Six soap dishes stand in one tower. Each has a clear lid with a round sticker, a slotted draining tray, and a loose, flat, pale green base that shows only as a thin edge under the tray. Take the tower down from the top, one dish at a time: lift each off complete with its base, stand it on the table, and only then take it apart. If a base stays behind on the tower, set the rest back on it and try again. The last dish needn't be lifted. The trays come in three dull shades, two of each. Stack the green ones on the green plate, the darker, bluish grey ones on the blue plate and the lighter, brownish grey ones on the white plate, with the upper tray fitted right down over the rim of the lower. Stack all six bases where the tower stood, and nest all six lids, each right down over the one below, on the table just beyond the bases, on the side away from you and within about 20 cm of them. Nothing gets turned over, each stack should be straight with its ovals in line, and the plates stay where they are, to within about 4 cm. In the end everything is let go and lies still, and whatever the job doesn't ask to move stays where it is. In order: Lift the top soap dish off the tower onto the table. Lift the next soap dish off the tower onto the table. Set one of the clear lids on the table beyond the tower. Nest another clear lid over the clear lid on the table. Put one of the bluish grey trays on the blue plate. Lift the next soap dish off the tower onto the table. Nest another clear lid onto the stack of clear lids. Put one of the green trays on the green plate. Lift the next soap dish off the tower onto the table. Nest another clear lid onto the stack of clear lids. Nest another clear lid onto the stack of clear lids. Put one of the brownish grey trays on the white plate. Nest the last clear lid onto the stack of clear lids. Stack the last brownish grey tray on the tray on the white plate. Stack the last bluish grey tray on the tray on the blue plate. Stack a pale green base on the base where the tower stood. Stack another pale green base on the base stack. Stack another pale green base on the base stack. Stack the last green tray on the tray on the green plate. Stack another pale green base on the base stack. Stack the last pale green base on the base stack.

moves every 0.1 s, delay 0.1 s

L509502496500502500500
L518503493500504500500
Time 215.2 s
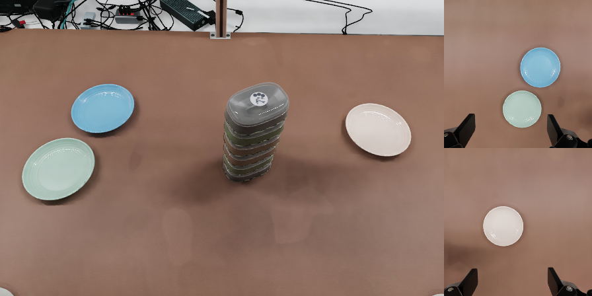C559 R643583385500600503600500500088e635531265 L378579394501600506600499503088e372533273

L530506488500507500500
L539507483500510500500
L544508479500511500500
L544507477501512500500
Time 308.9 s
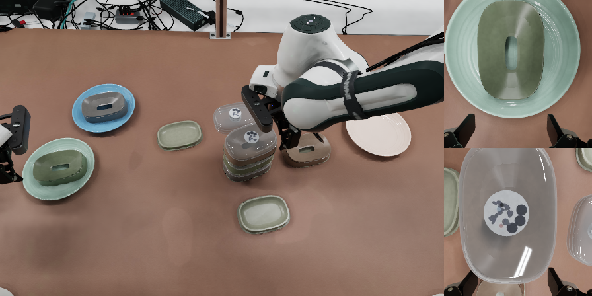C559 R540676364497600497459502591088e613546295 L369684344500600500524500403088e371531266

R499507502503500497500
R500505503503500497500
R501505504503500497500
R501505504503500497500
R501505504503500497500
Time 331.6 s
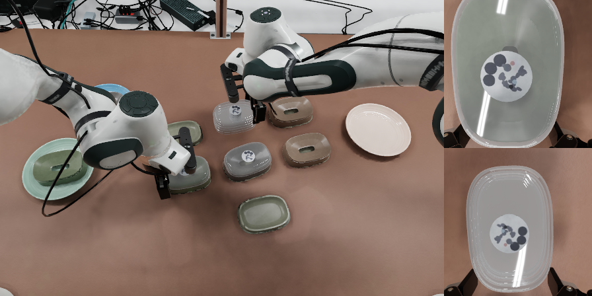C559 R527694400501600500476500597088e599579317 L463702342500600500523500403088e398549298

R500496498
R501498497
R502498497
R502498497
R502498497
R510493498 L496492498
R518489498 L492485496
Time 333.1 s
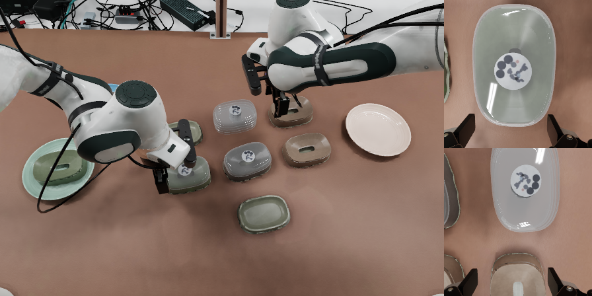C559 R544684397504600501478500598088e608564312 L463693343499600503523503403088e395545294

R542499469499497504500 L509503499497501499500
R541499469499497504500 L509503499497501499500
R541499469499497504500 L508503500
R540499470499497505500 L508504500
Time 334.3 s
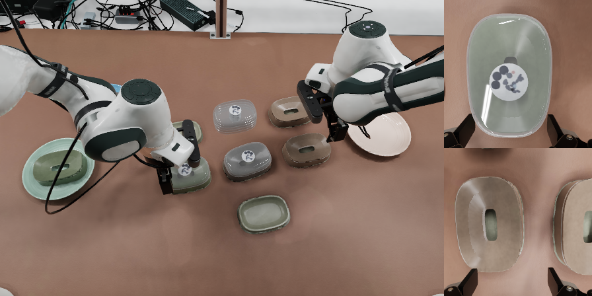C559 R580688379504600499475502597088e624547300 L466694342500600499522499403088e396547295

R510498488500498505500 L498498500
R506497491501498505500 L498498500
R504497492501499505500 L498498500
R503497493501499505500 L498498500
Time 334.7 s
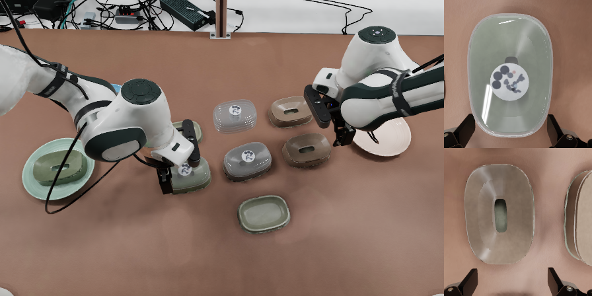C559 R584689376504600499474502597088e625545298 L466694342500600499522499403088e396547295

R504497493501499505500 L499498500
R505497493501498504500 L499498500
R505497493500498504500 L499498500
R503496494500498504500 L499498500
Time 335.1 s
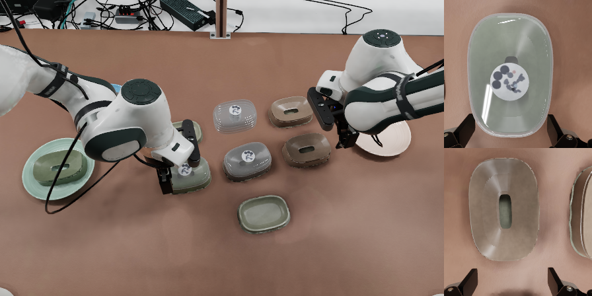C559 R586689375504600499474502597088e626545298 L466694342500600499522499403088e396547295

R500496496501499504500 L499498500
R498495498501499505500 L498498500
R497495498501499505500 L498499499
R497495498501499505500 L498500499
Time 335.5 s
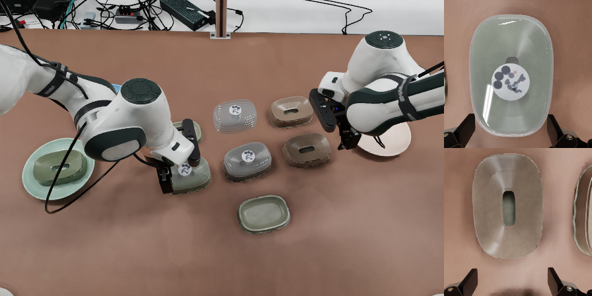C559 R587689374504600499474502597088e626544297 L466694343500600500522500403088e396546295

R497495498501499504500 L498500498
R498496498501499503500 L499501498
R499497498 L499501498
R499498498 L499501498
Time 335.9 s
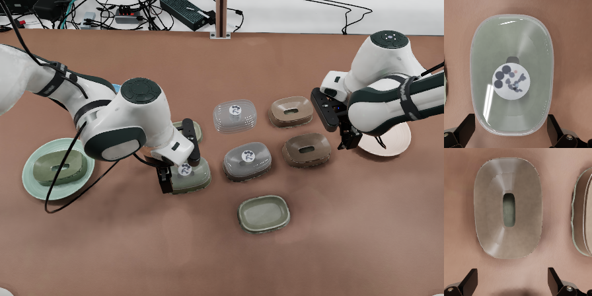C559 R587689374501600500474500596088e626544296 L466694343500600500522500403088e396546295

hold
hold
hold
R499501501
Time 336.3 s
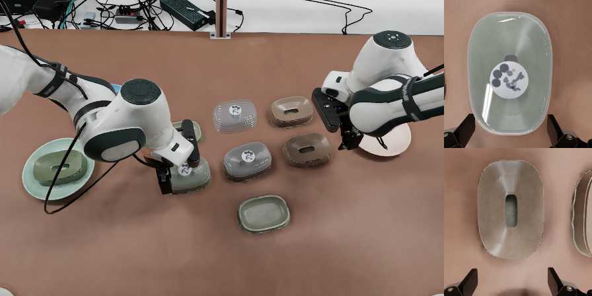C559 R587688373500600500473500596088e627543295 L466694342499600500522500403088e396546295

R499501502
R499501502
R499501502
R499501502
R499501502
R499501502
R499501502
R499501502
R499501502
R499501502
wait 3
R500502500
R500502500
R500502500
R499511500 L500500501500500500482
R498520501 L500500501500500500482
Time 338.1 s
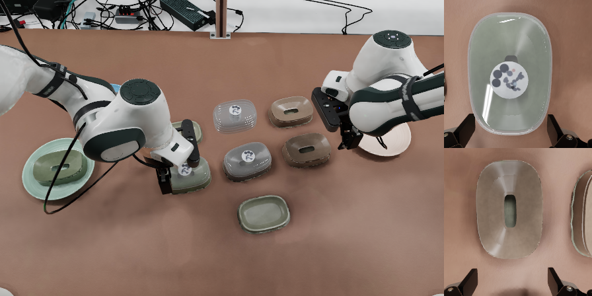C559 R587688374500600500473500596088e627544296 L466694342500600500522500403088e396546295

R497525501 L500500501500500500483
R497528502 L500500500500500500491
R496524501 L499491499500500500491
R496519500 L498481498500500500491
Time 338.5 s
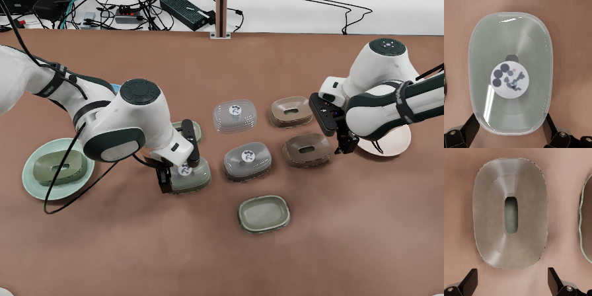C559 R585694373498600498473501596088e626546300 L466694342500600500522500403080e396546294

R497510501 L501471503
R499504502502501498500 L503462506
R501500504503501497500 L509465516
R502499504503501497500 L515471525499501501490
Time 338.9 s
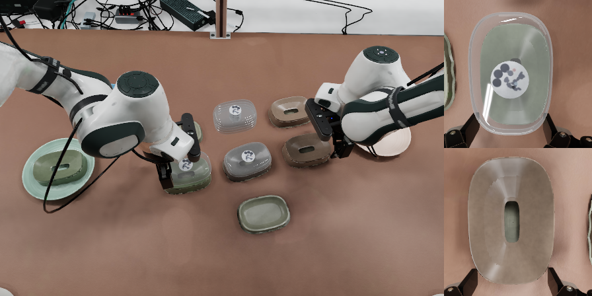C559 R584698372498600498473502596088e626548302 L467688344501600501523501403080e395544292

R499500502503501497500 L522480533
R496500500503501497500 L528488537
R493500498 L531495539496500500490
R492500498 L534501540496500500490
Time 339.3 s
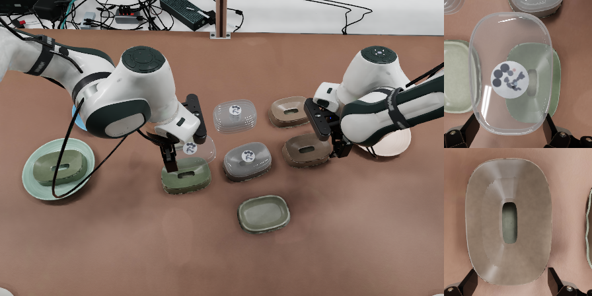C559 R583698372499600498473501596088e625548302 L471678352500600504524504403080e394543291

R495500499 L536505541496500500490
L536507543496501500490
R502500502 L535508544496501501490
R503500502 L534508546497501502490
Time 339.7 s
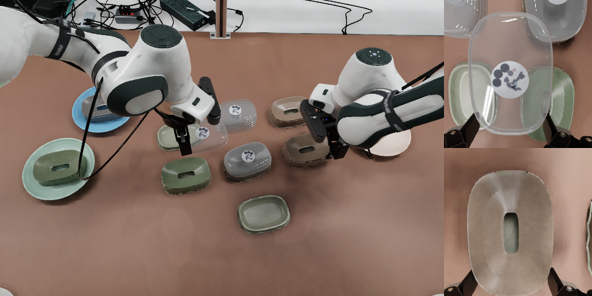C559 R581698371499600499473501596088e624548302 L479676362501600502526502403080e398549297

R502500501 L533509547498501502490
L532510548
L531511548
L530512548
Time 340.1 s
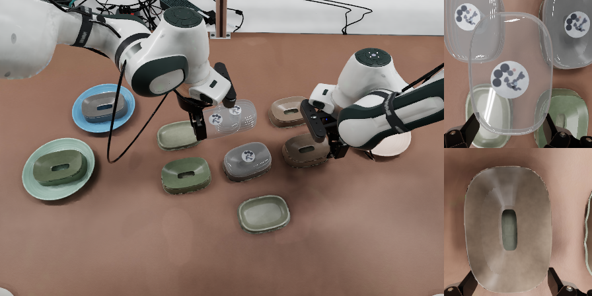C559 R581698372500600500474500597088e624548302 L488675373502600501526501404080e403557304

L530514549
L530515550499500502490
L527519547
L523523543
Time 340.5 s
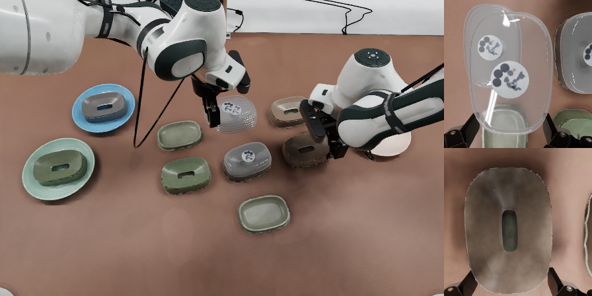C559 R581698372500600500474500597088e623548302 L497675383502600501526501404080e409567310

L515522533
L508526524
L501528517
L497524512499501503490
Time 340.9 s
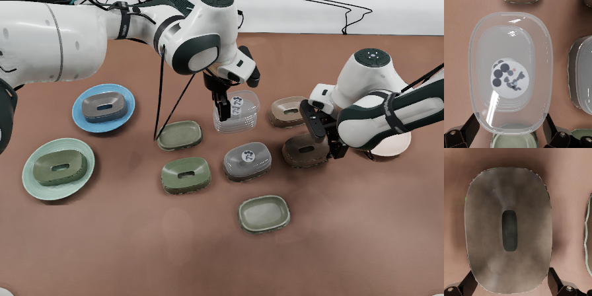C559 R581698372500600500474500597088e623548302 L502679390502600501527500404080e414578313

L494522510499501503490
L493520509500501503490
L493516508
L494514508
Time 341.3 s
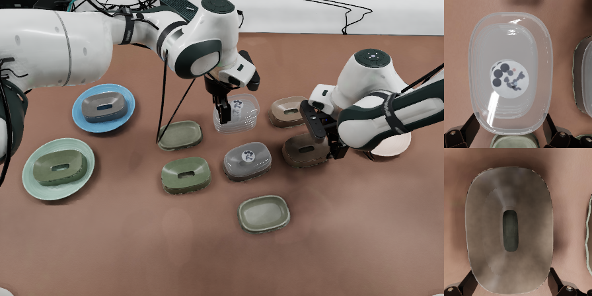C559 R581698372500600500474500597088e623548302 L502683390502600500527499404080e415581314

L495512508
L495511509
L495511509
L495511509
L496510508
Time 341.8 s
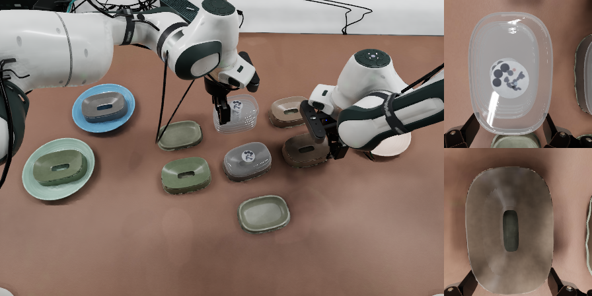C559 R581698372500600500474500597088e623548302 L502684391501600501526500404080e415582314

L498511506
L500510504
L501508502
L501507500
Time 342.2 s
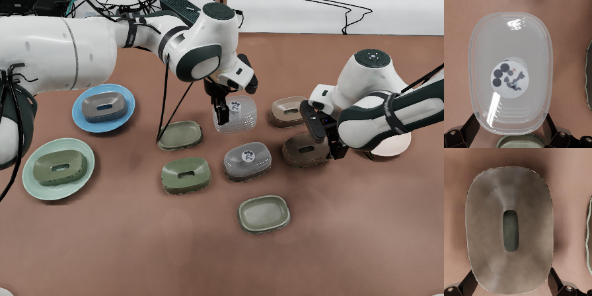C559 R581698372500600500474500597088e623548302 L501688393500600501526501404080e416585315

L501506499
L501503499
L500502498
L500502498
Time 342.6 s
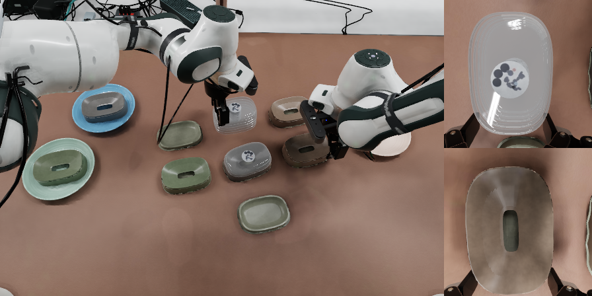C559 R581698371500600500474500597088e623548302 L501690393500600501526501404080e416586316

L500502498
L500502498
L500502498
L500502498
L500502498
L500502498
L500502498
L500502498
R501500501499500500482 L500502498499500500514
R501500501499500500482 L500502498499500500509
R500500501499500500483 L500502498499500500509
R500500500499500500487
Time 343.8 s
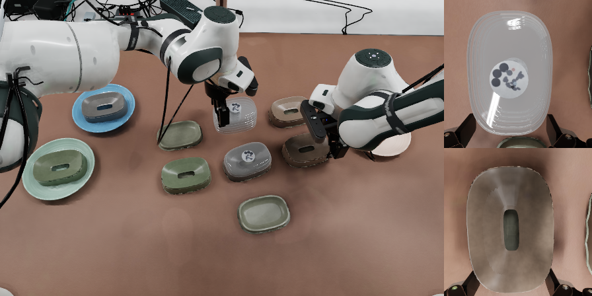C559 R582698372500600500474500597083e624548302 L501690393499600500526500403088e417587316

R500491499499500500487 L493492499
R500481497499499500487 L486484498
R503469498 L483471495
R506459499 L481460490
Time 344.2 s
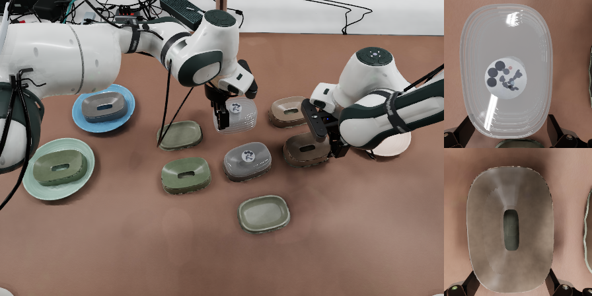C559 R582696372501600500474500597083e624547301 L501692392499600500526500403088e416586316

R518462502 L486460476500499499500
R529469505499500502490 L493465463500497499500
R537480507 L498476451499495499500
R541489508498500502490 L502485445499493499500
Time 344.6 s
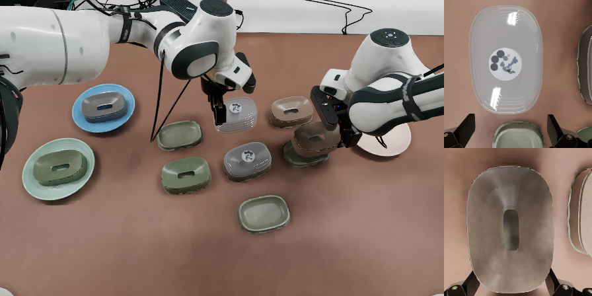C559 R588686375502600502475499597083e627543295 L499683389499600501525501403088e414579314

R540494508498500502490 L502492444499492499500
R538496509498500503490 L503494445500491498500
R537496511498500503490 L503495446500491498500
R538496512498500503490 L502495447500491498500
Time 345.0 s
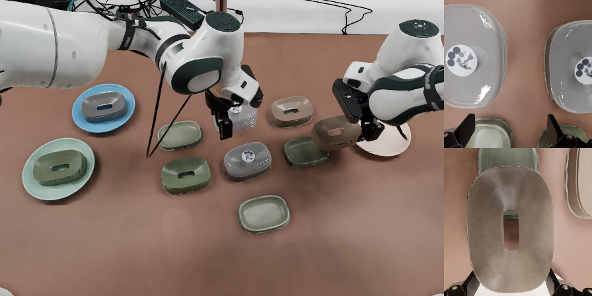C559 R602684378502600501476499597083e631541293 L503683375499600500529501404088e413571309

R539496513 L501496448500491499500
R538497514 L501497449500491499500
R537498516499500502490 L501498451500491499500
R537499518 L501498453500491498500
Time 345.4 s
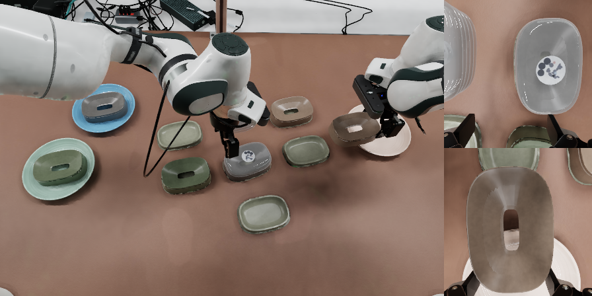C559 R616684381502600501477499597083e635541293 L506684362498600500534501406088e414566305

R536501519498500503490 L499497460500491498500
R536503520498500503490 L498496466500492498500
R536508522498500503490 L495494477500493498500
R533512522498500504490 L493492485500494498500
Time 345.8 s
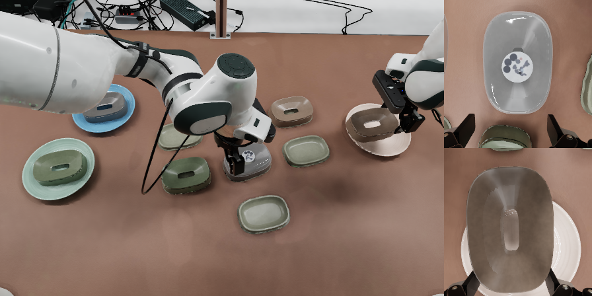C559 R630682385503600501478499598083e639542293 L508687351499600500538501407088e415564302

R521514519498500504490 L492491491500495498500
R513522517498499504490 L492490493500495499500
R506526515498499504490 L493490494500495499500
R502528514499499504490 L493490494499495499500
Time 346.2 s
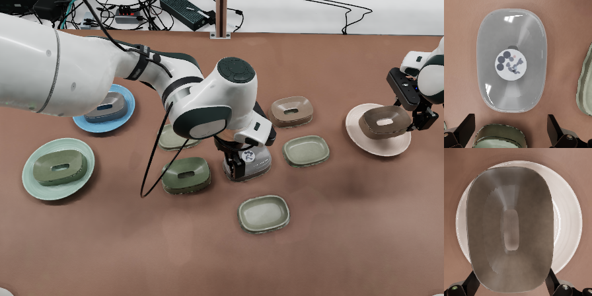C559 R639684387503600501479500598083e642543296 L508687350499600500539501408088e415563301

R500523514499499504490 L492492494500497499500
R499522514500498503490 L492495495
R498520513500498503490 L493499496
R497519513501498502490 L496502497
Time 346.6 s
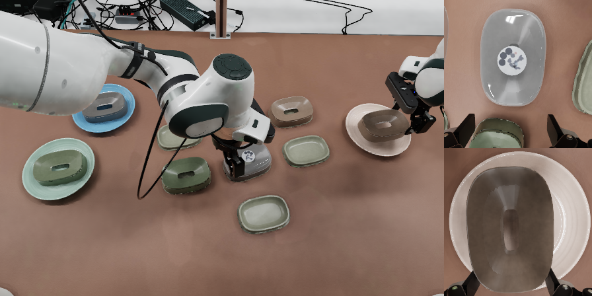C559 R640689388502600499480501598083e643546299 L507684349500600501542501409088e414560300

R497519512501498502490 L499503499
R497516512 L502503501
R498517511 L503502501
R498517510 L504502502
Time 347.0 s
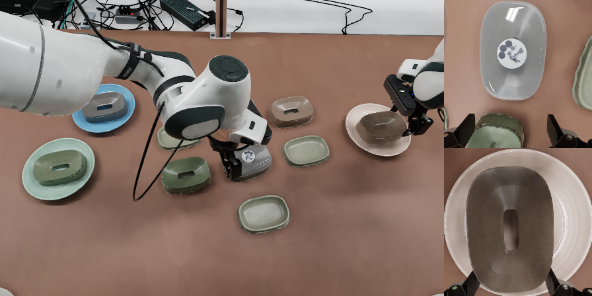C559 R640691388501600499480501598083e644547300 L505684348499600501542501409088e413559299

R498518510 L504502502
R498516510 L504502502
R498514510 L504502501
R498511510 L504502501
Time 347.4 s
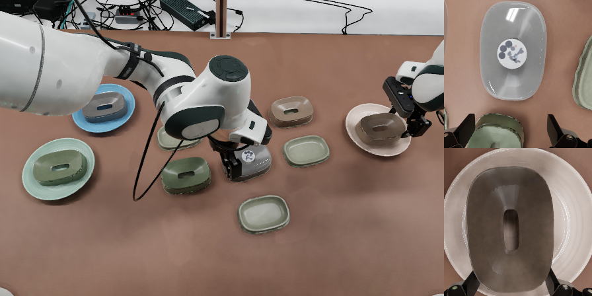C559 R640693388501600499480501598083e644548302 L505684348499600501542501409088e413559299

R498510510 L504502501
R499509510 L504502502
R499507508 L504501502
R499504505 L503501501
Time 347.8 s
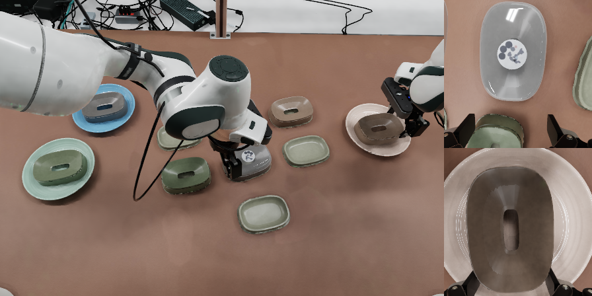C559 R640695389500600500479500598083e644549303 L506684348500600501542501409088e413560299

R499501502 L502500500
hold
R500498498
R500498498
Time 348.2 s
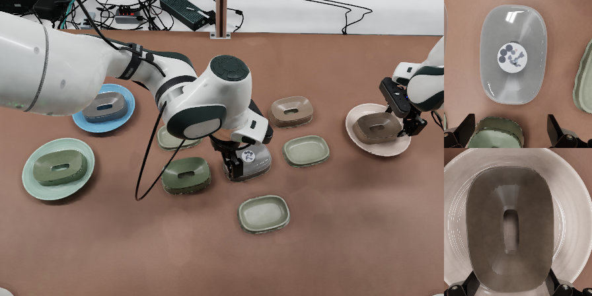C559 R639697391500600500478500597083e644550305 L507685349500600500543500410088e414560300

R500498498
R500498498
R500498498 L498500500
R500498498 L498500500
R500498498 L498500500
R500498498 L498500500
R500498498 L498500500
R500498498
R500498498
R500498498
R500498498
R500498498
R500498497
R500499497
R500499497
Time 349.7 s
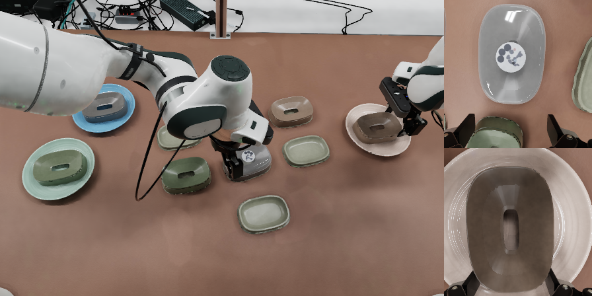C559 R639696391500600500478500597083e644550305 L507685348500600500542500409088e414560300

R500500497
hold
hold
hold
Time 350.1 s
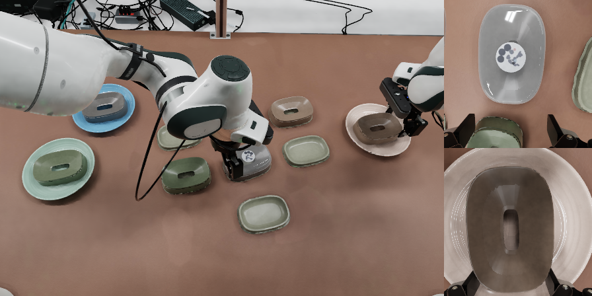C559 R639696390500600500478500597083e644550304 L507685348500600500542500409088e414560300

hold
hold
R500500501500501500514 L500508502500501500500
R500500501500500500505 L500516504500503500500
R500500501500500500505 L501523505500504500500
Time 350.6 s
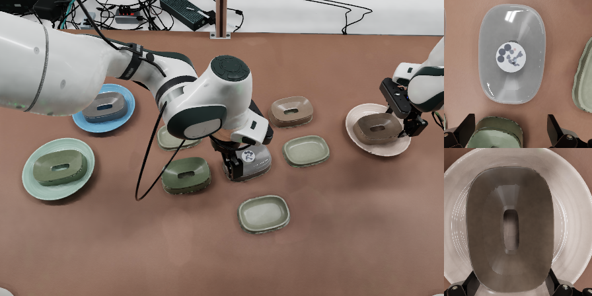C559 R639696390500600500478500597085e644550304 L506685348500600500542500409088e414561300

L502527505500504500500
R508496501 L508526506500503499500
R515493501 L513522506
R517483502 L514515506
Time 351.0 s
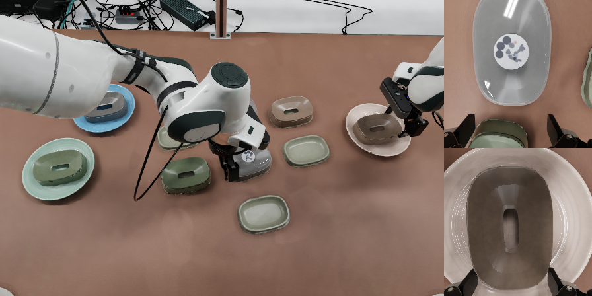C559 R640696390500600500478500598088e644549304 L505691349498600499538500408088e415563301

R516477501 L513510506
R511476501 L510506505
R506476501 L508504505
R501480500499498502500 L507504504
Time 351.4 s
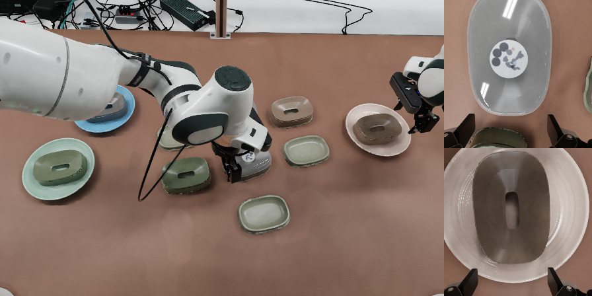C559 R645690391502600501480500598088e645547301 L506693349498600499538500407088e416565302

R499484500499498503500 L507504504
R498488500499498503500 L506505503
R498493500499498503500 L507505503
R497497500499498503500 L508504504
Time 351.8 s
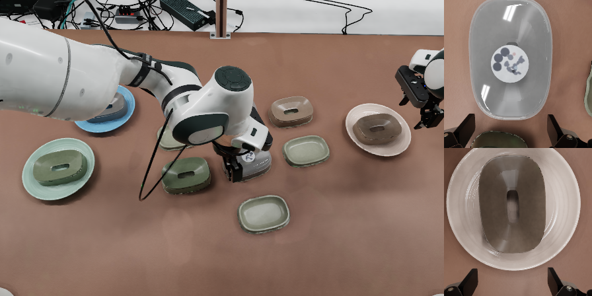C559 R646685391503600501480500598088e644545298 L507693350499600500538500407088e417566303

R496500500499498503500 L508502503
R496501500499498503500 L509501503
R496501500499498503500 L508500503
R497501501499498502500 L505499502
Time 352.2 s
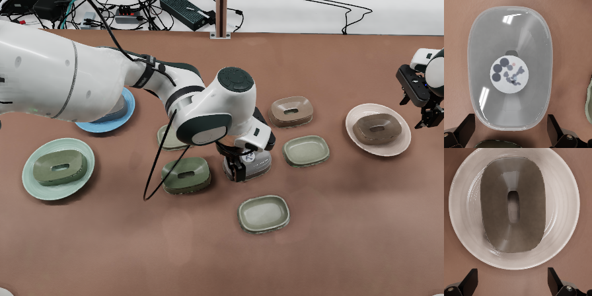C559 R646684390502600500479500598088e644545298 L510694351500600500538500407088e418568303

L502499501
R499501502
R500501502 L498498500
R500501503 L497498500
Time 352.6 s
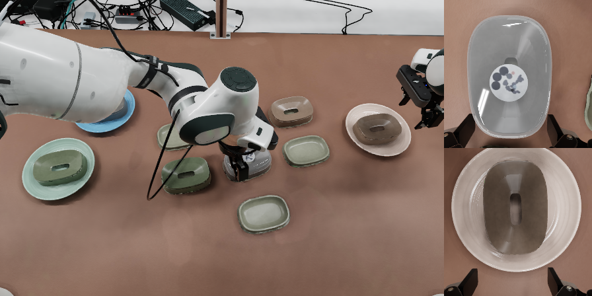C559 R645684390500600500478500598088e645545297 L512694352501600500538500407088e419569304

R500501503 L498498499
R500501503
R500501502
R500502502
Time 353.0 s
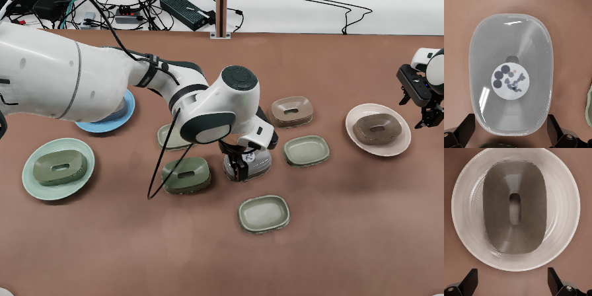C559 R646684390500600500478500598088e645545297 L511694352500600500538500407088e419569303

R500502501
R500503501
R500503501
R500502501
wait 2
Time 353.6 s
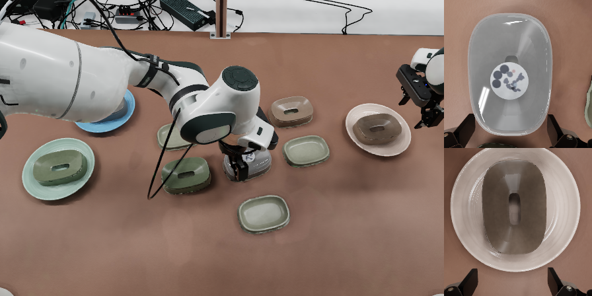C559 R645685391500600499478501598088e645545298 L511694351500600500538500407088e419569303

hold
hold
hold
R491498502 L499500500500500500482
R482497504 L499499500500500500482
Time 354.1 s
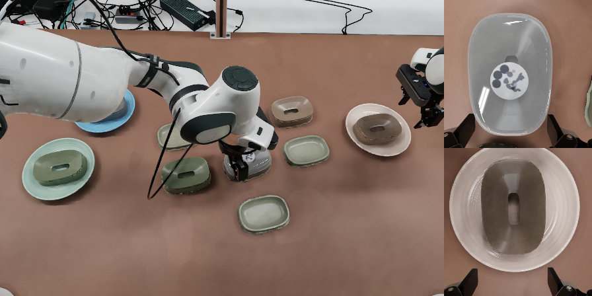C559 R645685391500600499478501598088e645545298 L511694351500600500538500407088e419569303

R469496508 L499500500500500500483
R460496510 L499500500500500500490
R454496511500501500500 L498490499500500500490
R453497512 L497481498500500500490
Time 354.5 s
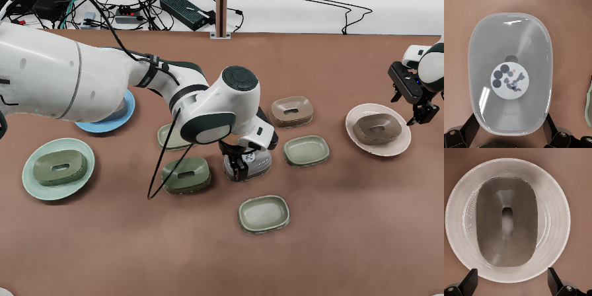C559 R638683393499600500476500597088e643545299 L511694352500600500538500407080e419569303

R454499512 L496469503
R456500512 L495460508
R456502512 L492461520499501499490
R457503513 L491466529499503499490
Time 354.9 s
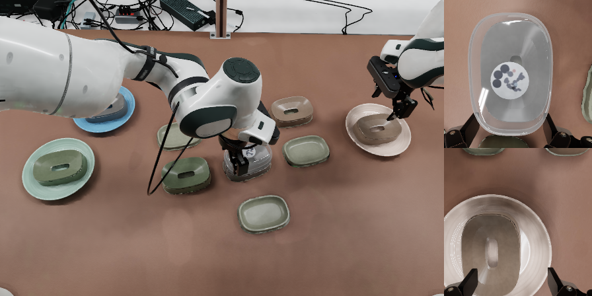C559 R623682396498600500475499597088e639547301 L511687353499600502537502407080e417566302

R457504513500502498500 L490476537498503498490
R458504514 L492484539497503498490
R458505514 L494490540496503498490
R459505515500501497500 L497495541496504498490
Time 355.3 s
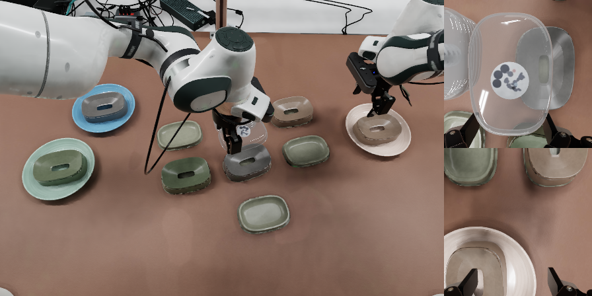C559 R609683399497600500475499597088e635549304 L506678365498600504534504406080e414565304

R460507515500501496500 L500499542496504498490
R460508516500501496500 L501502543496504497490
R461509516501501496500 L502504544496503497490
R461510517501501496500 L501505546496503497490
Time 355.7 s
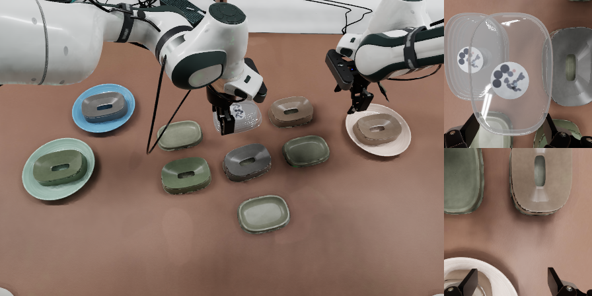C559 R596684403496600499474500597088e631553308 L503676378497600503530504405080e413569308

R463511516501501496500 L502508544497503497490
R467510516501501495500 L503510539497503497490
R478508513501501495500 L505511528497502497490
R483507512502501495500 L507516516497501497490
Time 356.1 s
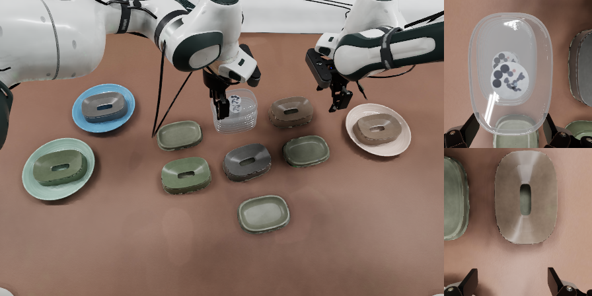C559 R583686406496600498473501596088e627558313 L500676390497600502527503404080e414577312

R487507511502501496500 L508520507498501497490
R492505509502502496500 L508518502498500498490
R497503507502502495500 L507517500
R501502506502502495500 L507514500
